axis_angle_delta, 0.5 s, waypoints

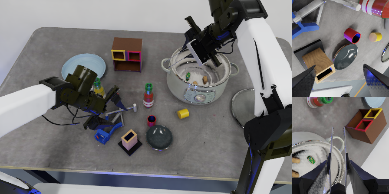R 438 -146 270, 37 42 -83, 58 59 56, 29. L 272 70 121, 9 -62 -78, 54 -62 57, 63. Camera -78 -30 726, 58 2 -81, 5 -100 1

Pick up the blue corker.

right position: 3.6 -1.1 -2.5; rotation: -0.95 -0.24 0.19 15.9; gripper: 2.6
left position: -0.3 2.0 -1.9; rotation: 0.70 -0.06 -0.71 23.3; gripper: 6.3
